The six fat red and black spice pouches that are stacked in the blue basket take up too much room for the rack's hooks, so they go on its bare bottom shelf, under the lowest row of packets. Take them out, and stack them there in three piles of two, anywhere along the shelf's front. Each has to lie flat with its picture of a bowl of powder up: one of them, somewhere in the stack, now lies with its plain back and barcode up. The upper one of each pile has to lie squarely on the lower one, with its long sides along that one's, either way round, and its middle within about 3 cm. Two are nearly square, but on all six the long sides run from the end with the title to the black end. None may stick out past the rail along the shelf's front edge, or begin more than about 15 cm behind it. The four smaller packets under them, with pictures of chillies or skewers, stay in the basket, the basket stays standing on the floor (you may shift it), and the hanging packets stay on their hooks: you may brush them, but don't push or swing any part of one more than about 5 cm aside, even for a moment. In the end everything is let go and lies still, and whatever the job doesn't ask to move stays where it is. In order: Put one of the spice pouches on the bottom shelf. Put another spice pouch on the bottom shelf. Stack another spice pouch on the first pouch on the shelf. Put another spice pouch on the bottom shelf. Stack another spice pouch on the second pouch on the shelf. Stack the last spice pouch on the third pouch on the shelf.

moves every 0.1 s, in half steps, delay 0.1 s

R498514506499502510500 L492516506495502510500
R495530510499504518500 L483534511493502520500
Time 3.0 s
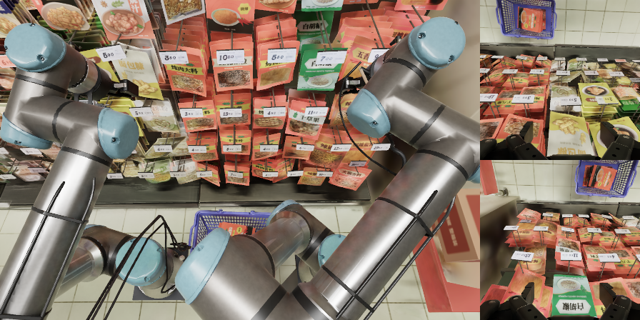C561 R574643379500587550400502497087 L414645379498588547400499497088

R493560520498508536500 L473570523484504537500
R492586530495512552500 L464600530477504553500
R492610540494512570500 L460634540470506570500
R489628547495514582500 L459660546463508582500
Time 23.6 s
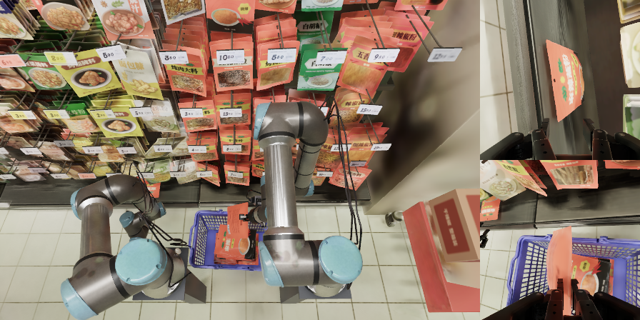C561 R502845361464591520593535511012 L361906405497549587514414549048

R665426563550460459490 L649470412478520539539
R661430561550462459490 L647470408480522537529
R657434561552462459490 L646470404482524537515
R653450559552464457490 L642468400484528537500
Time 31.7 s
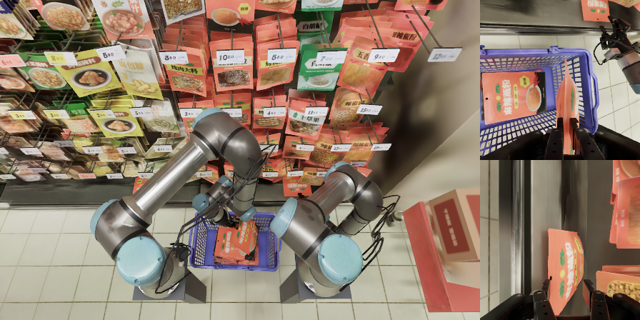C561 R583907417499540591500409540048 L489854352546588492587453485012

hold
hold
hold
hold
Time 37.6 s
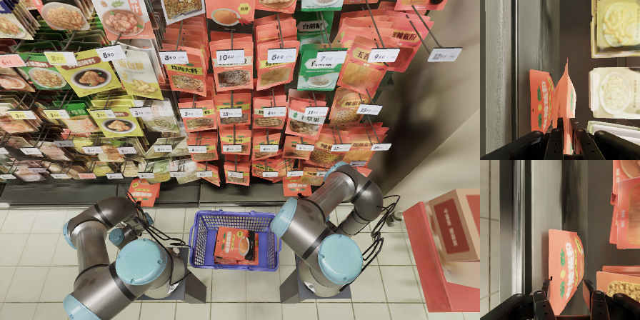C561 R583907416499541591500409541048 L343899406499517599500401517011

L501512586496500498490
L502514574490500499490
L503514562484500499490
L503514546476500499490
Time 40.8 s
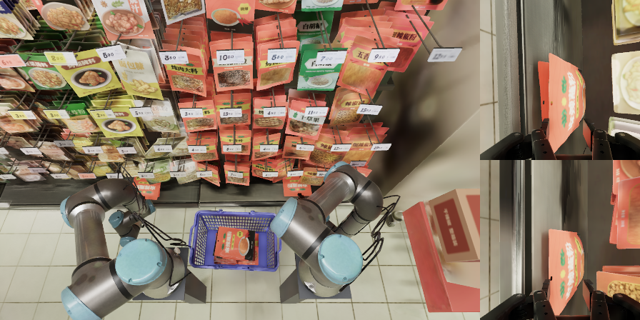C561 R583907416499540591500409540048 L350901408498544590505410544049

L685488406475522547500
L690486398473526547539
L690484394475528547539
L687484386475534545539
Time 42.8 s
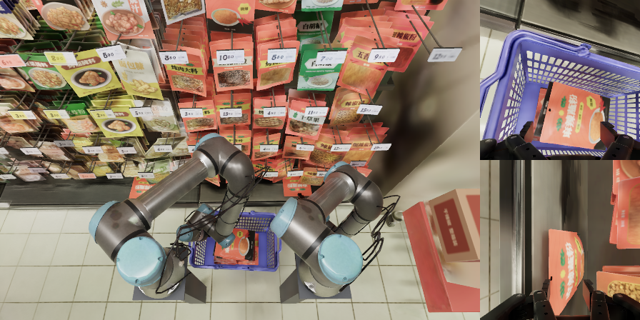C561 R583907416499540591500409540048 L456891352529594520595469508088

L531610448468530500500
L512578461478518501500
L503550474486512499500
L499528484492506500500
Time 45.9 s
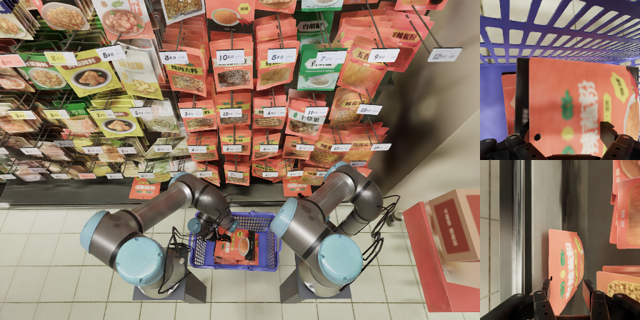C561 R583907416499540591500409540048 L471938354548588493587452489088

L526484501502500500460
L522478503502500500460
L516474503
L512470505500500498460
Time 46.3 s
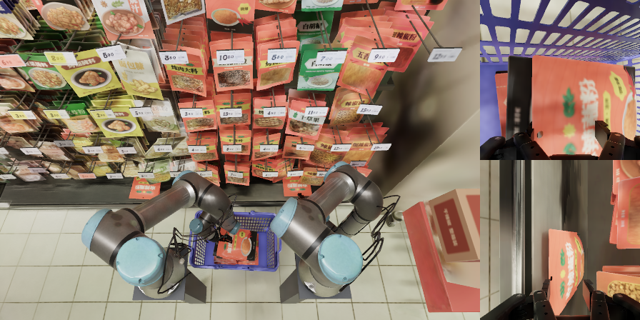C561 R583907416499540591500409540048 L473937354547588494587452489070

L508466504500500498460
L504462504500500500460
L502458504500500500460
L500450504500500500460
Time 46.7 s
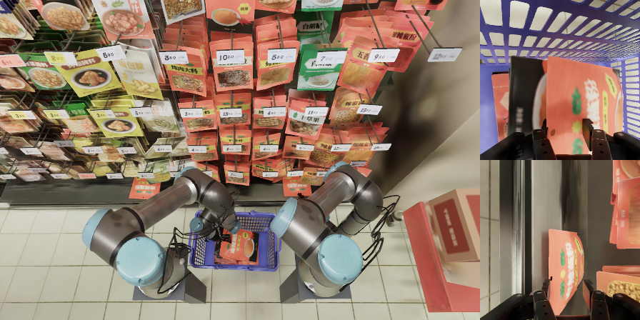C561 R583907416499540591500409540048 L474933354548588494587452489045

L500442504502500500460
L508430502502500500462
L514420503502500500468
L528404500500500500473
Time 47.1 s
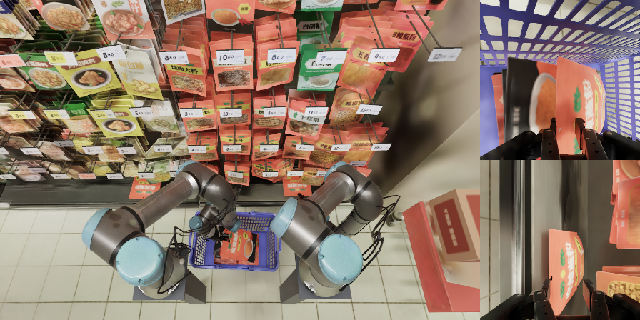C561 R583907416499540591500409540048 L474926354548588494587452489025

L540392498500500500478
L560372495500500500484
L579358492500500500486
L570342494500500500489
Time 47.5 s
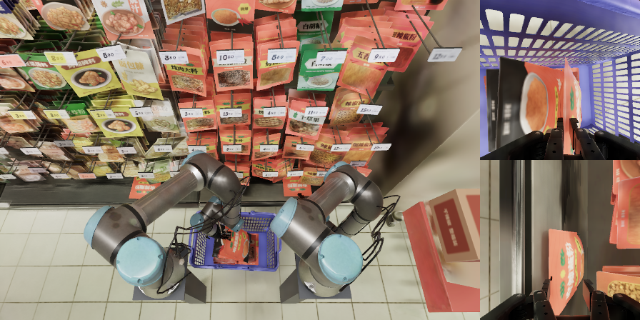C561 R583907416499540591500409540048 L478914353548588494587452489011

L556332497502500500489
L538326498502500500490
L526322499
L520320499
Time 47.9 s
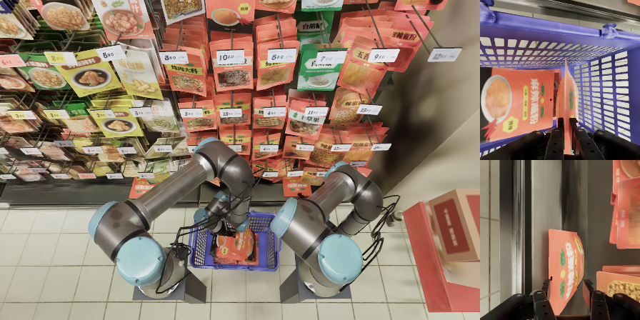C561 R583907416499540591500409540048 L485894353547588494587452489011

L516320501
L514320501500500502490
L514320501
L512342501
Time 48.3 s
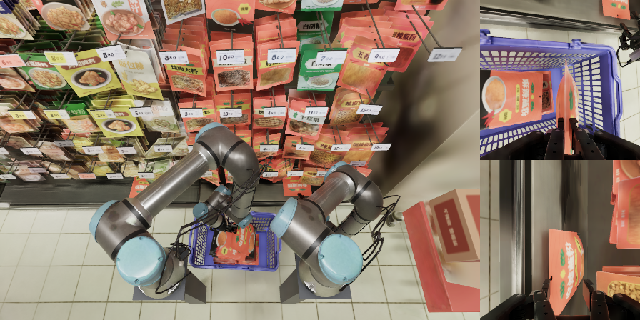C561 R583907416499540591500409540048 L487873353547588494587453489010

L510362499
L508404500
L506438500
L504466500
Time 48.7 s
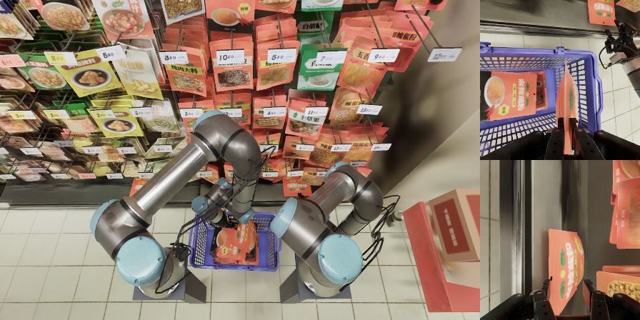C561 R583907416499540591500409540048 L488856352546588494588453489010

L504482500
L504492502
L504494502
L504498502
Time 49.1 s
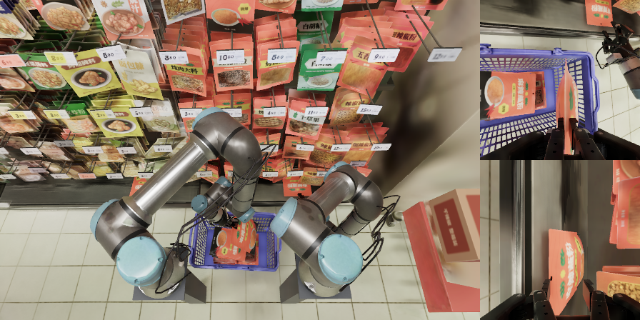C561 R583907416499540591500409540048 L488853352546588494588453489010

hold
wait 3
R492490492496500508500 L490484507502498500490
R485480483491502516500 L479468513504494498490
R468456470482506529500 L452438527508488498490
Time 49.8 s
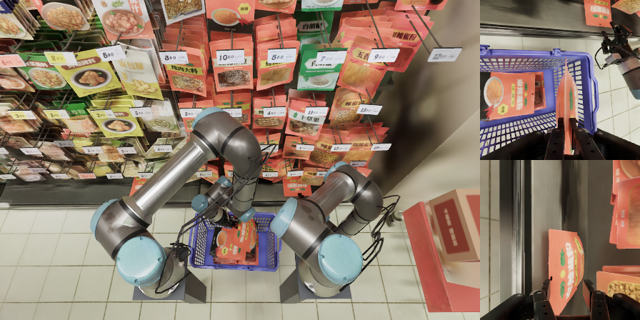C561 R583907416498541591500409541048 L488853353547588494588453489010

R454434457476508541500 L430416538512482497490
R435408444467512552500 L397402548514472499490
R420388433463514560500 L369396555516466501490
R404380425460516564539 L343410555516458505490
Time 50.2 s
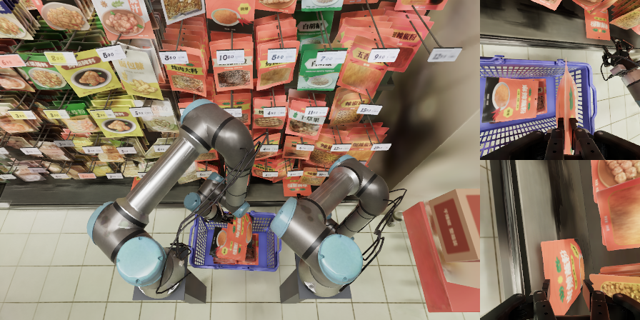C561 R578900412494549587515414549048 L481844357547588501588453493010

R394378418458518566539 L323424556516452509490
R381390409456518564539 L307450553515446513490
R371404403456518564539 L299468553515442515490
R362434394459518562526 L295484553517440515490
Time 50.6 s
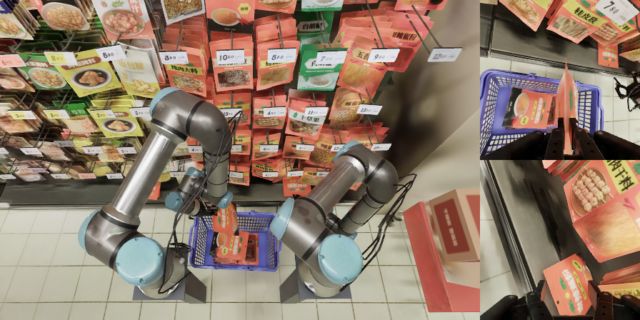C561 R566886402485560579540431560068 L461834364543589516589456507010

R354458390459518560512 L293494553519438515490
R352488388461518556500 L291502553521438515490
R350510386461516554500 L289506552523438513490
R352532386461516550500 L289514548525438511490
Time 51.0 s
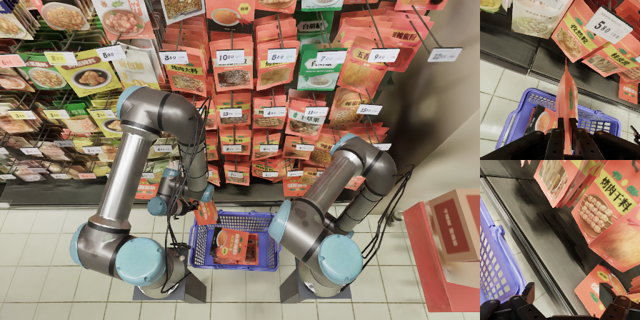C561 R549880390475568569560455566087 L436833371531589533588460527010

R350548382461516548500 L287520544527438512490
R352558382457516546500 L294542535528434508490
R356564384456516544500 L298562529530432504490
R364566386450518541500 L331600517529430492490
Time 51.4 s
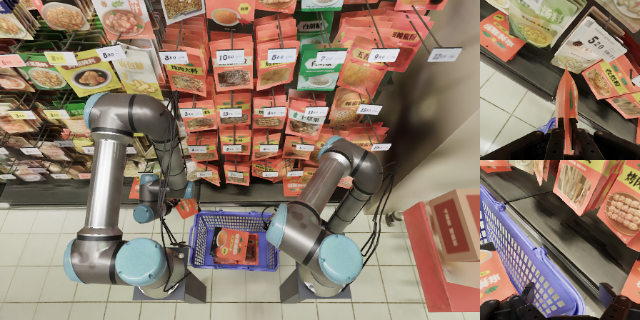C561 R531885376465572560571479567087 L411836377517586549580459544010

R370566389446520539500 L361634508529430484490
R386566396440522533500 L410664505530434472490
R399566404436524527500 L448686505532440464490
R421564415435528518500 L481696515538446456490
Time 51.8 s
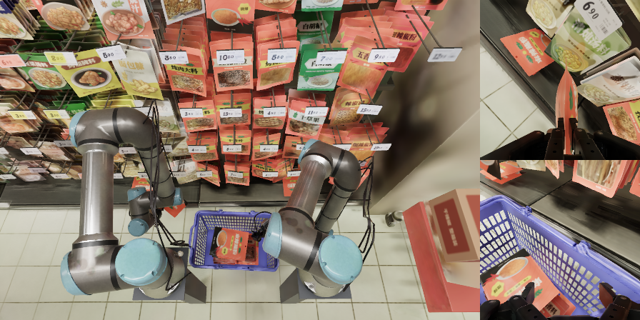C561 R515893364456577547578506563087 L394850380505578562562449559010

R436562424433530510500 L505698526545452452490
R455560435434536502500 L515692551555458449490
R469560442432540494500 L520682571563462447490
R487560449435546488500 L517670587569466450490
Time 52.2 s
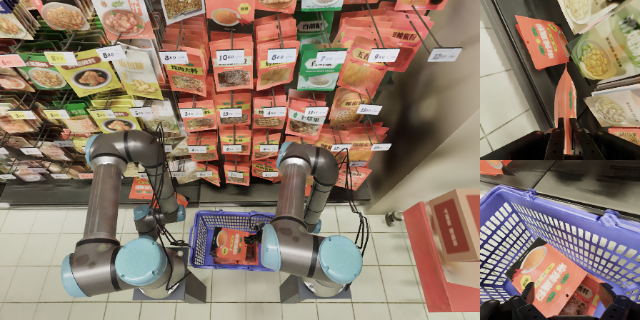C561 R507900355456585529584526548087 L393874384504565576537428559010

R501562452435550482500 L511660593571468452490
R515560455441552481500 L506642580566472458490
R523560455445550479500 L500626568558476463490
R526554459455544481500 L497600546546480470490
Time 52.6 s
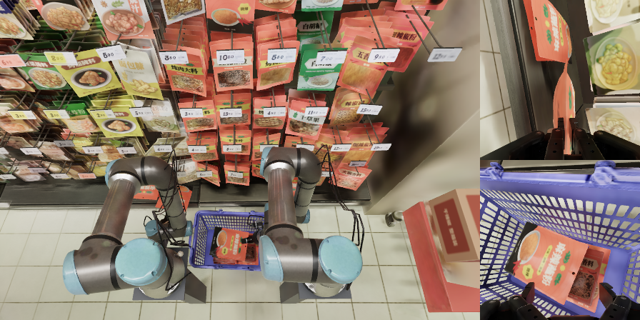C561 R506908349466593513592531523087 L394894396503539592514409539010

R526548461463538486500 L494580530535484478490
R520534471474526491500 L495554516525488485490
R513522479484518493500 L498532506515492491491
R507514486492510498500 L498518502508496494491
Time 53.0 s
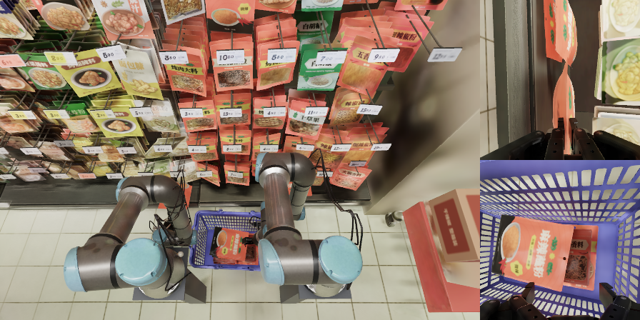C561 R509913345473596503596527502087 L394904401499524597502403524010

R505508490496504498500 L500508498
R502504494 L500504498
R500502494
R500502496
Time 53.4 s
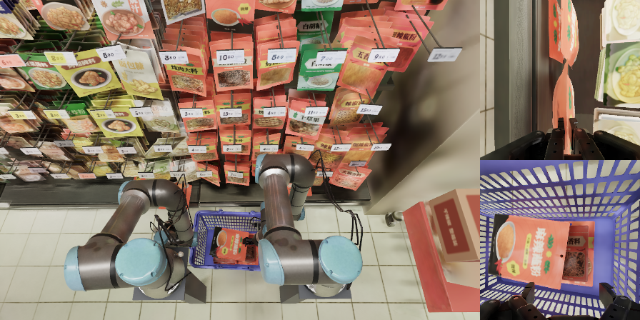C561 R510914344474597501597526499087 L393906401498521598500402521010

hold
hold
hold
hold
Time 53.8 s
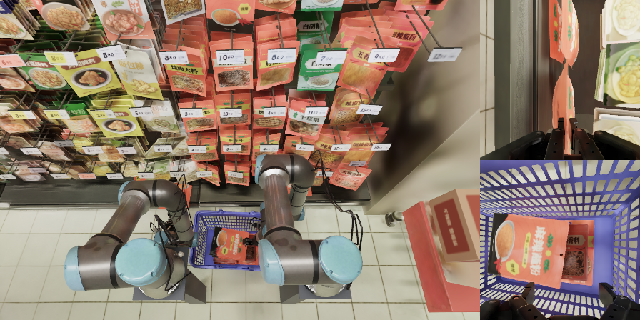C561 R510915344475597501597525499087 L394906401498521598500402521010

hold
L499502524
L497504550
L498506574
L497504592
L497506596
L497506596
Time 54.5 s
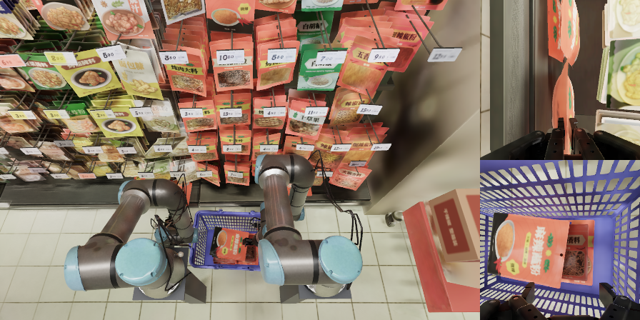C561 R510915344474597501597526499087 L393907407498521598500402521010

L497508588496500500491
L498510580492500500491
L499512562482500499491
L499514548476500499491
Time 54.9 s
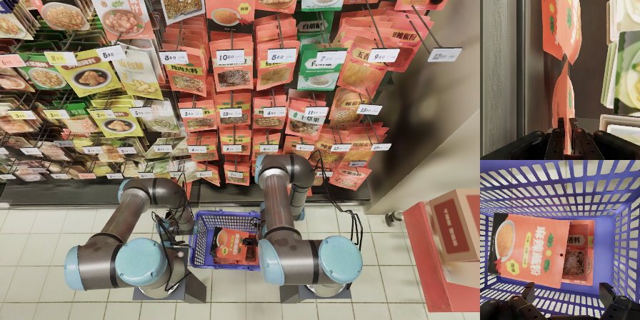C561 R510915344474597501597526499087 L393908418498523597500403523010

L500516534468500500491
L501518524464500500491
L501518514470500500490
L501518510480500499490
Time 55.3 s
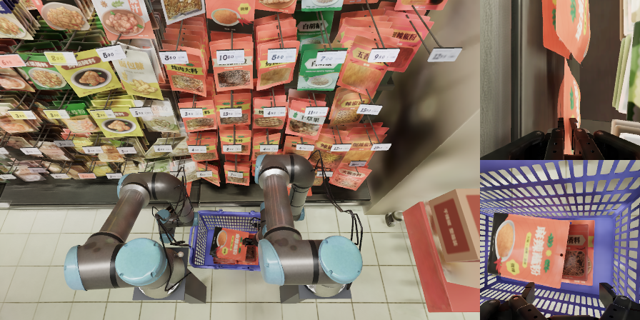C561 R510915344474597501597526499087 L393910422498534594500406534011

L502514504488500499490
L500510502494500500490
L500504504
hold
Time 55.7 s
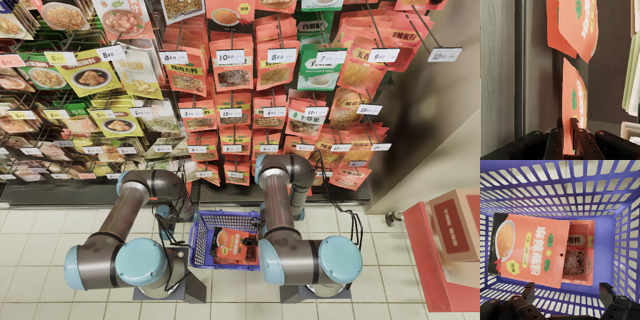C561 R510915344474597501597526499087 L393912423498540592500408540013

hold
hold
L502498504500500500536
L502496504498502500536
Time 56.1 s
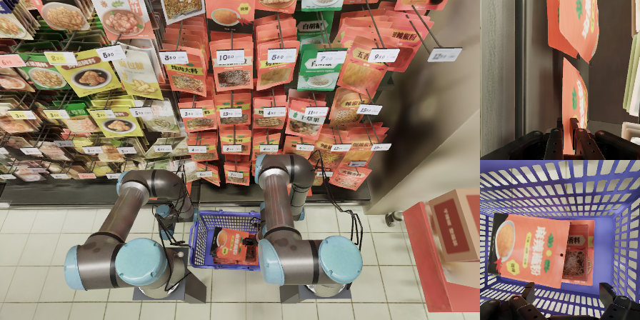C561 R510915344474597501597526499087 L393912423498541591500409541013

L502494504498502500536
L502492504498502500536
L500490500500500500530
L500490496500500500515
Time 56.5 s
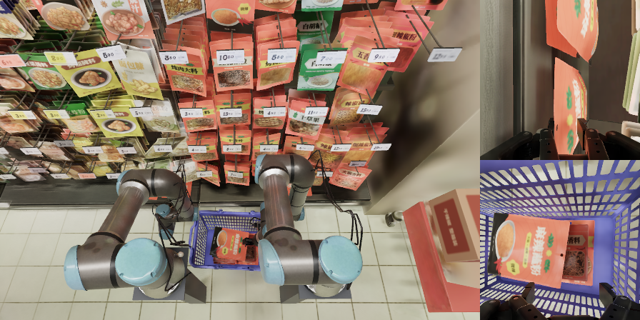C561 R510915344474597501597526499087 L393911423499541591500409541040

L499488480
L500488466
L499480440
L500472420
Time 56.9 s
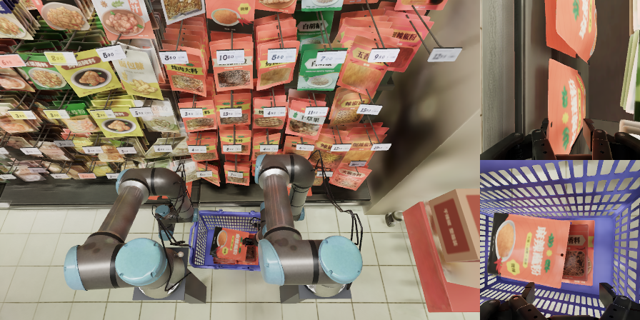C561 R510915344474597501597526499087 L393910421499541591500409541048

L513470415492510508500
L525470413483522515500
L543468408471538524500
L556464401462552532500
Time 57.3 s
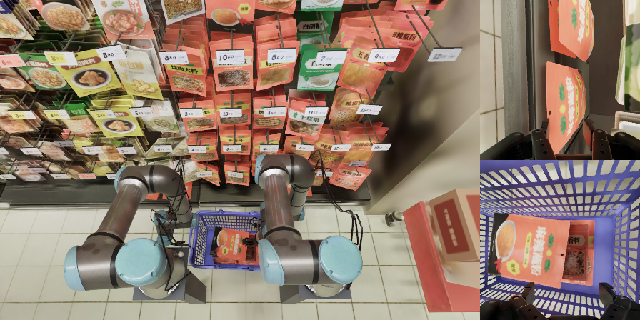C561 R510915344474597501597526499087 L395907411501544590504410544048

L564458389458562538500
L569452382456568540500
L571444374456572538540
L571440368456576536540
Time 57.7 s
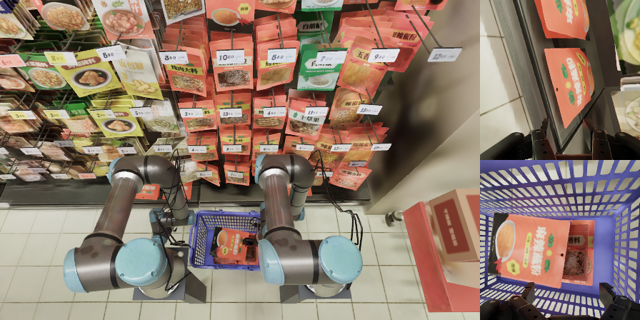C561 R510915344474597501597526499087 L402903398514560579529421554048

L572438362458578534540
L570438360460580532540
L568444356462582530529
L568448356462584528515
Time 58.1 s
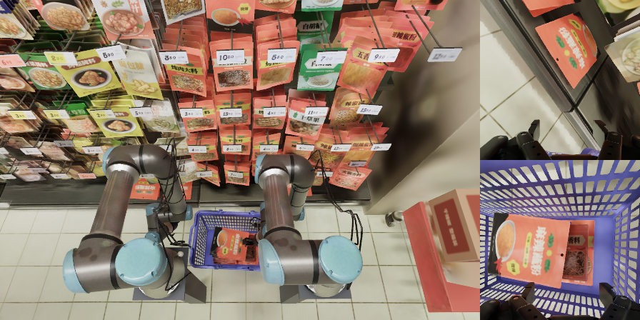C561 R510915344474597501597526499087 L411896382526576560557438553080

L568456358465586526500
L566460357465586524500
L566462363465588524500
L565464367465588522500
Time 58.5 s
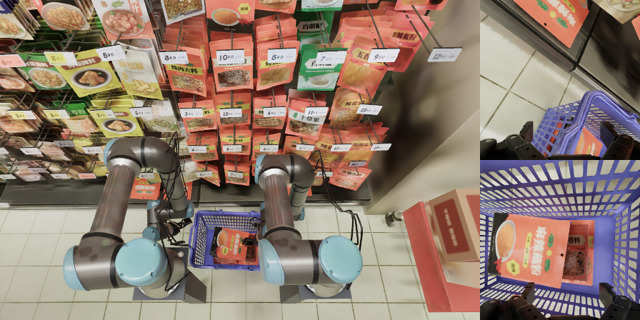C561 R510915344474597501597526499087 L419891364534587537580453537088

L561464383467582522500
L558464397469576522500
L549468419475564519500
L541470438479554517500
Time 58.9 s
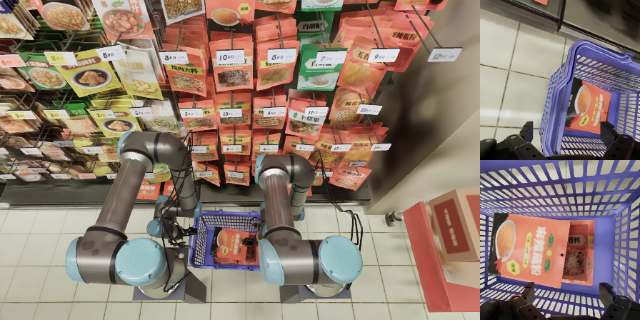C561 R510915344474597501597526499087 L427887350534593512593465513088

L528478459487536513500
L517486477492522508500
L509492488496512506500
L504496494498506502500
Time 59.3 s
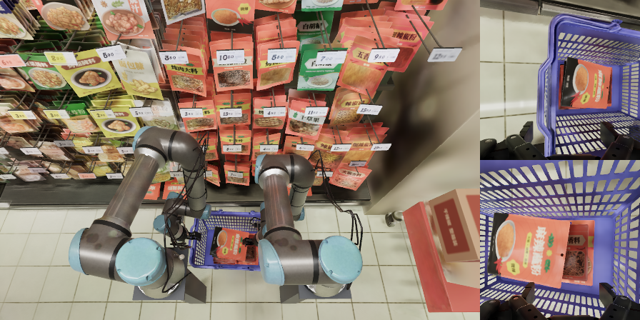C561 R510915344474597501597526499087 L430884344530596500595470498088

hold
hold
hold
hold
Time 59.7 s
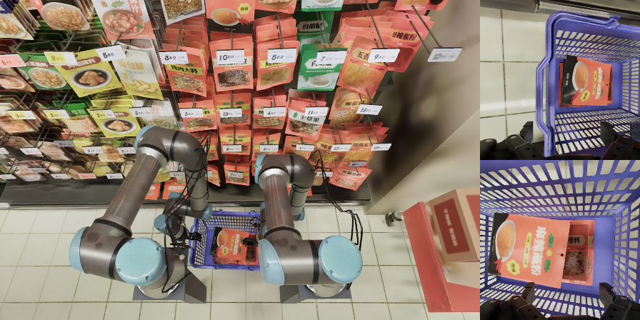C561 R510915344474597501597526499087 L431884343529596499596471496088

hold
R489522511504506508500
R479542521509512515500
R460578528519520525500
R446606531526528533500
R436628533530534538500
R432638532534536542500
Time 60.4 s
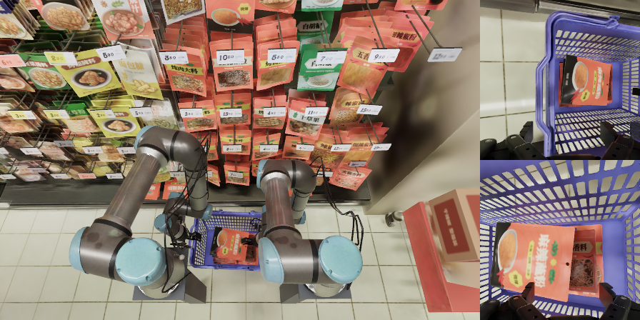C561 R506923347466594509594534494087 L431884343529596499596471496088

R436630529532532538500
R443618525528524534500
R449594517521516523500
R453576511513510515500
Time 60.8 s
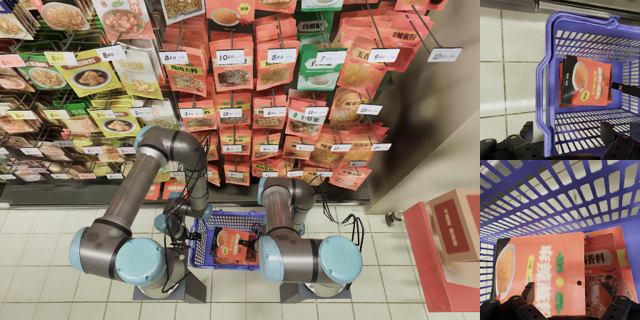C561 R499939351455585527586550487087 L431884343529596499596471496088

R458556506508504508500
R462544504
R468532502
R474526501
